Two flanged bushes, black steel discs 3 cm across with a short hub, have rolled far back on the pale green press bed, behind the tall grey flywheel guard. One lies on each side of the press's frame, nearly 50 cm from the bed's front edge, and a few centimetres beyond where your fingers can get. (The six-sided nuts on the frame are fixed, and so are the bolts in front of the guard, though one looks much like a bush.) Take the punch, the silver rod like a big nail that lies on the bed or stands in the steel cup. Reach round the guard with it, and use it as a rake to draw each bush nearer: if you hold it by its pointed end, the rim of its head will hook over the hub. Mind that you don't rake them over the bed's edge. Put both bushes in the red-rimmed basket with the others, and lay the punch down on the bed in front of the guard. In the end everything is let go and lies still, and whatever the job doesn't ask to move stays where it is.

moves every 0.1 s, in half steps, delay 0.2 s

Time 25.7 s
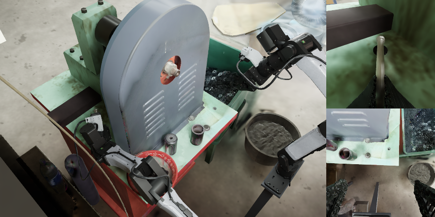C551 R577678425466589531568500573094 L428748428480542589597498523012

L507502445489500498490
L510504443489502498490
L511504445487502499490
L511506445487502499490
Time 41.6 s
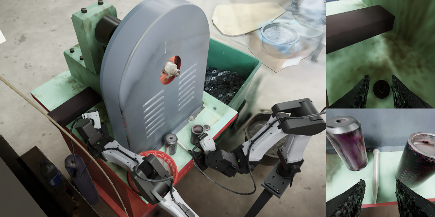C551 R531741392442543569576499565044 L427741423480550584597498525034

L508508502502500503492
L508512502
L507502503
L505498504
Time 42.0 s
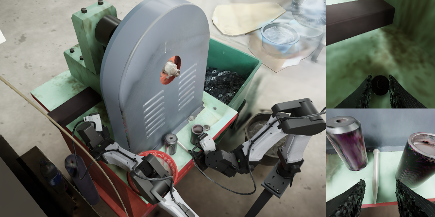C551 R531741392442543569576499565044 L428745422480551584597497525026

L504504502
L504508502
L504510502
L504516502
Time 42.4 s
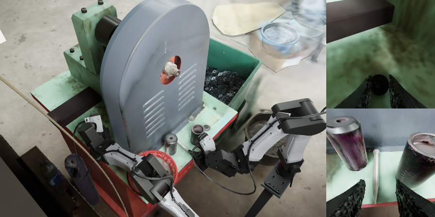C551 R531741392442543569576499565044 L429746423480550584597497525026

L506524501
L506530498
L506538498
L508542497
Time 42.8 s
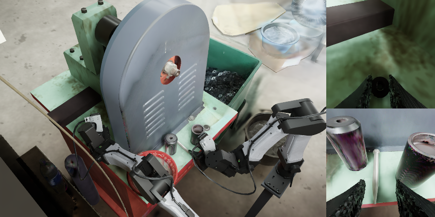C551 R531741392442543569576499565044 L428746423479549585597499525026

L506544498
L508546497
L508546497
L508544497
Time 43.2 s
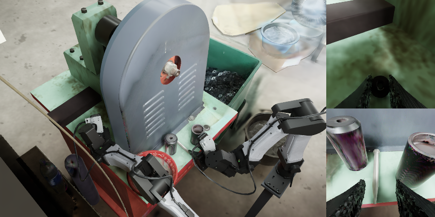C551 R531741392442543569576499565044 L428748423479549585597499524026

L506544498
L508548497
L509554496495498496500
L500500500500500500500
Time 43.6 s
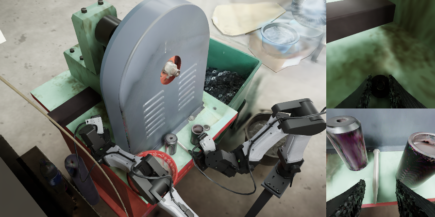C551 R531741392442543569576499565044 L428749423479547585597500524026

L500500500
hold
hold
R495506503 L502504499499500498474
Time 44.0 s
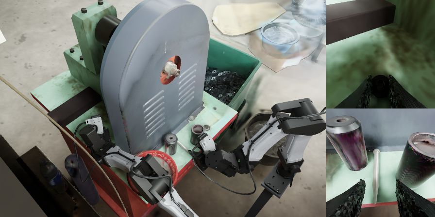C551 R531741392442543569576499565044 L427748424478546586597500524026

R491512504502498503500 L502506499499500498474
R484516506503498505500 L502504499499500498489
R478510507504498509500 L502504499499500498489
R475504509506498513500 L502502499499500498489
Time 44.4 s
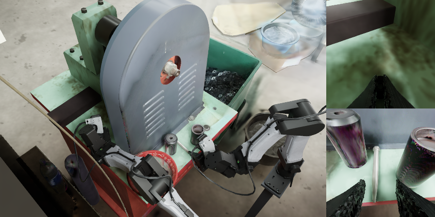C551 R531744392442544568575497566044 L427748424478546586597500524011

R472500512506498516500
R473502511506498516500 L507482496
R476504514504500514500 L509462492498500497490
R481508511502500513500 L514440486494498494490
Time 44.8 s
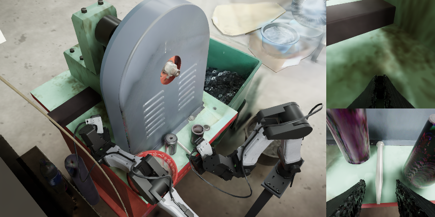C551 R528748392440542568574496567044 L427748424478546586597500524011

R482510509502500513500 L518418481493498493490
R488518508501500509500 L518408481494498494490
R494528509 L513400487
R498528508501500497490 L506414491
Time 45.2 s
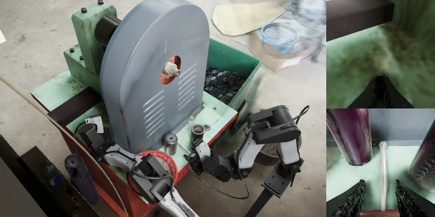C551 R526750393437537569574501567044 L429746422481551584597497524011

R503528508500500493490 L506434494
R502528503496498491460 L506450494
R503526501496496491465 L504452495
R504526502497496488486 L502450496
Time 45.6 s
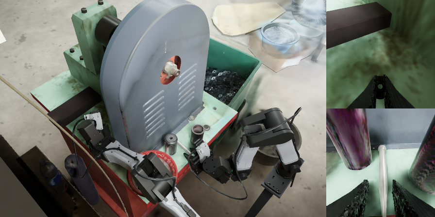C551 R525749393437533571575502566024 L430741422481551584597497525011

R505526504497498488489 L501444497
R507526503497498488489 L499444498503498505490
R507526503497498488489 L497450499503498505490
R507504503497498488490 L496468501
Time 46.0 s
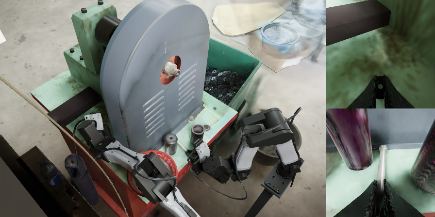C551 R525749393437533570575502566011 L431740421481552583597496525011

R507484503497498488490 L498490501
R505458504498498489490 L500508500
R505438504497498492490 L500512500
R503432505 L500510500
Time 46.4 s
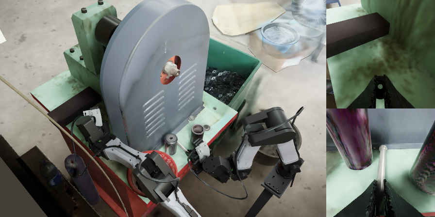C551 R526749393437537569574499568011 L430734421479550584597498525011

R500432507 L500508500
R498450508501504504490 L500508500
R495462511502504506490 L500508500
R492464510501506509490 L498508501
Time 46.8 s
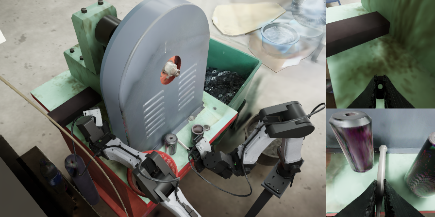C551 R527743392438540567572497569011 L430734421479551584597498525011

R487458509500506514490 L498508501
R485454510501506516490 L498506501
R484452508501506519490 L498506501
R484454508501506519490 L498506501
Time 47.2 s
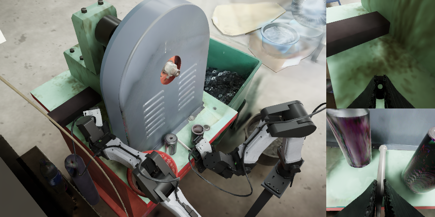C551 R528745393439543567572494569011 L430734421479551584597498525011

R487464506502504513490 L498506501
R493478507501504509490 L499506503
R496488505502504506490 L499506503
R499492503 L498506501
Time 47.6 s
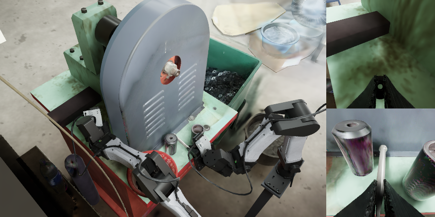C551 R526740393438540567573498568011 L430734421479551584597498525011

R498492501 L500508500
R497494499 L500512500
R496496498 L502512499
L502512499
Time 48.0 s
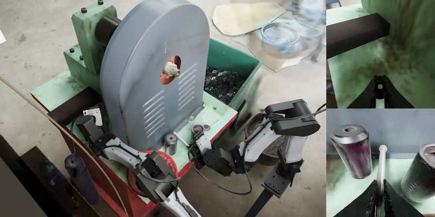C551 R526739394438538569574498567011 L430733421479550584597498525011

L502510499
L502508499
L500506500
L500504500
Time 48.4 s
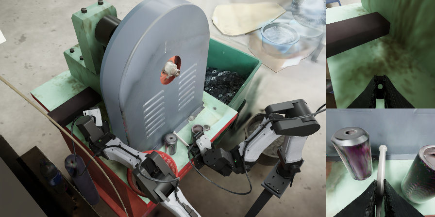C551 R526739394438538569574499567011 L430734421479550584597498525011

hold
hold
hold
hold
R508476497498500497490 L491492475501498502490
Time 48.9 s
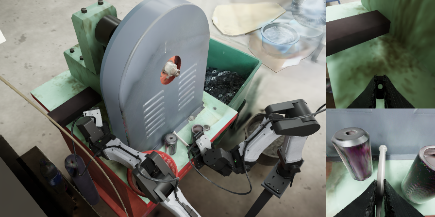C551 R526739394438538569574499567011 L430735421479551584597498525011

R514452493495500496490 L479486451501494502490
R528410488492500491490 L468476420501490502490
R542388484489500483490 L454440399506488506490
R575400508488494472490 L442386385512484514490
R606426533490490463490 L447354384515484519490
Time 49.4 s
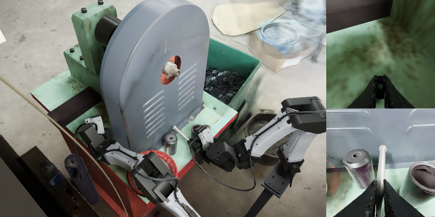C551 R526721393436535568575508566011 L431747412482559579595491529011

R632492571493484457490 L483348391512484521490
R639534600497480456490 L518362397507484517490
R632568604498472458490 L553380402502482513490
R619580591497462459490 L567390409499478513490
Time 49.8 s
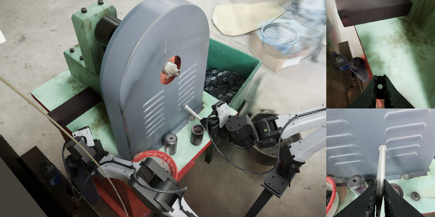C551 R543701406437536569576512563011 L427734393472558577591492540011

R598568579495452467490 L575396407495474511490
R582554568493446476490 L578398404491472508490
R571548563493440483490 L589406402488472503490
R560542561492436488490 L604420399481474496490
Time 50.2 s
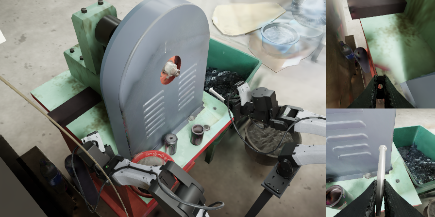C551 R569706432445544571580502560011 L440723379464561570587495549011

R537530576493434497490 L620444396475478488490
R515512594498434504490 L631464391471478481490
R471510604503438508490 L646498405464478476490
R436510610509444511490 L656526420461478471490
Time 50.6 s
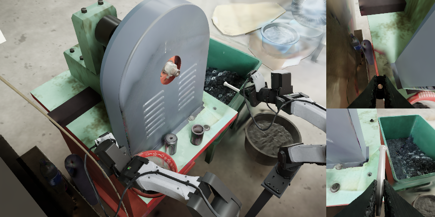C551 R586715451442554561573502568011 L456710366458567561582498557011

R399518604509454511490 L651562449461482471490
R379522600509464511490 L636584462464480471490
R363524594508470512490 L590592466472480480490
R364526598505476511490 L552586466481482489490
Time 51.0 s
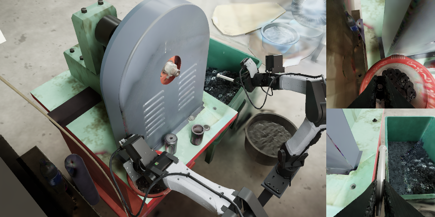C551 R577719472432554550560502580011 L480716362467581547580497561011

R374534599502482511490 L517570467491484497490
R380542594501486509490 L500560478498488504490
R386552581499488510490 L494548492502492506490
R386562571498488511490 L492544496503494508490
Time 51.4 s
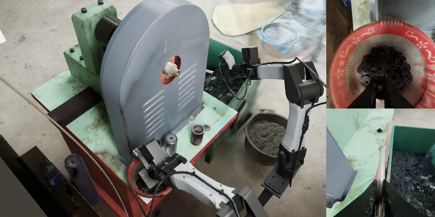C551 R559723487427550546553500585011 L488728358471588538576497565011

R397576552497484514490 L492536498503496508490
R406586536498480516490 L492532498503498508490
R431582512498478516490 L493520497502498506490
R447572497500476514490 L495510496502498506490
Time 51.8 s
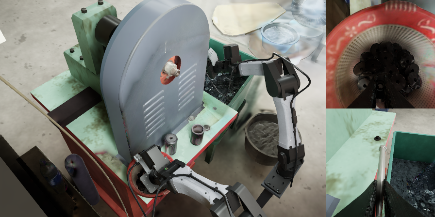C551 R543731501423546544550499587011 L487735358470588537575498566011

R461542485499478513490 L497504495502498506490
R467518483501480512490 L497504492
R472506483499482510490 L501506490
R472508480498484508490 L501506490
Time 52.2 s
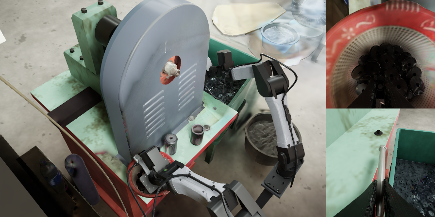C551 R539740504421545542547501588011 L487737359469587538575498566011

R476516478496484508490 L501502490
R476520475496484508490 L498496497
R480520477494486506490 L497492499
R485518481493490504490 L498492501
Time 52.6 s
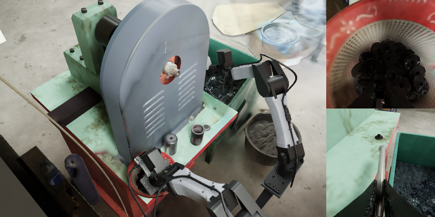C551 R537739504419542541545500589011 L487738358468587537574499567011

R492510488495494503490 L500492500
R497502495 L500492500
L500492500
L500494500
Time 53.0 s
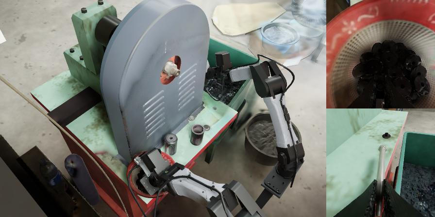C551 R535741502416541536541503591011 L487738357467587537574500567011

hold
hold
R504502502
hold
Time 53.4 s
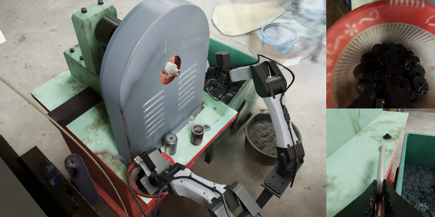C551 R535741501416541536540503591011 L487737358467587537574499567011

R504502502
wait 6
R476496514502504499490 L502502499500500500514
R451492528500508500490 L502502499500500500507
R417490546501514502490 L502502499500500500517
R394494547498516501490 L502502499499500498509
R392510543494518499490 L502502499499500498507
R404524543491520497490
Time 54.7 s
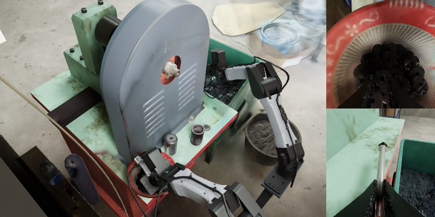C551 R524737509416536541543499590011 L487737358467586538574499567029

R435534536487522494490 L502472499
R461538531486520493490 L503444498
R489534519486516493490 L503404493
R502526511488512493490 L497374492
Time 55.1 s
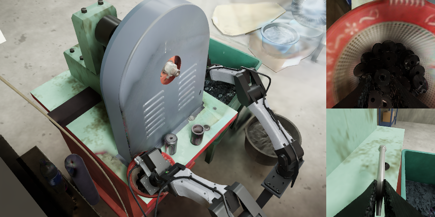C551 R509737514417533545547499588011 L487737357467587537574500567029

R507520503490510492490 L491382451500496500500
R504514502491508494490 L485406409497494495500
R503512501494506494490 L479436367493492493500
R502508499495504496490 L476448357494494492500
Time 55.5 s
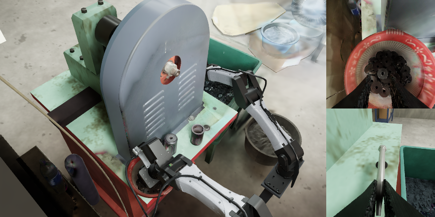C551 R508740516420536547551501586011 L485716353463584539572500569029

R499508498 L483454370496500493500
R499506498 L487454386498504494500
R496502498 L493462421499510496500
L498468446501512494500
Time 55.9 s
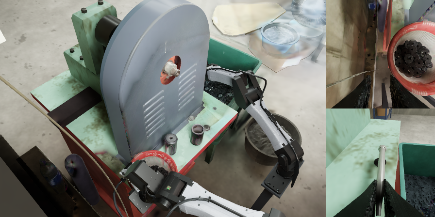C551 R509741516421539548553502585011 L478709328460586532564501577029

L506478477502514496500
L507482496503512498500
L506488506503510498500
L503486505504508499500
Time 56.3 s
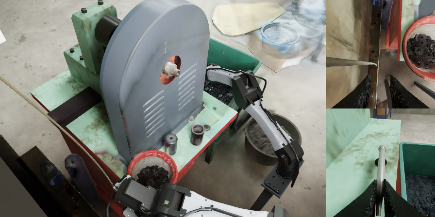C551 R508741516421539548553502585011 L478707321463587532566501575029

L501484504504506499500
L499484506504504499500
L498486504
L498494504
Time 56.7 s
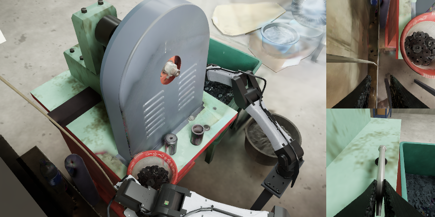C551 R508742516421539548553502585011 L478706321464587534568500573029

hold
L500504500
L497504499
L497504499
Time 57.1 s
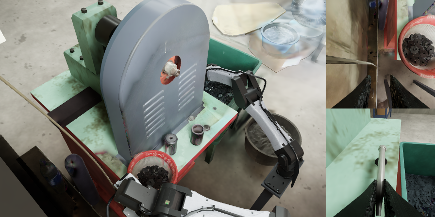C551 R508741516421539548553502585011 L478704322464586535569499573029

L497504499
hold
hold
hold
hold
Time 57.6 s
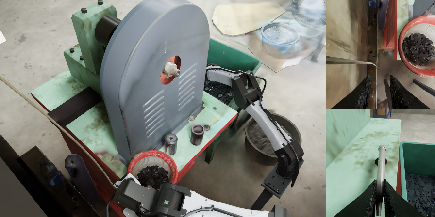C551 R508741516421539548553502585011 L478705322464587535568499573029

R501508502
R499518503
R501528504
R501534504
R508522502
R517508501503502501490
R523508494
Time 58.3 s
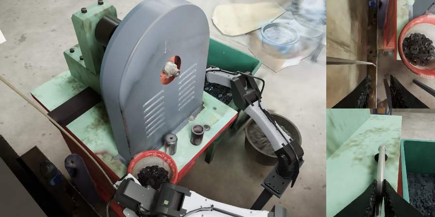C551 R508745516421539547553503585011 L478705322464587535568499573029

R526506485
R530504477
R535502474492500496490
R540502473492500496490
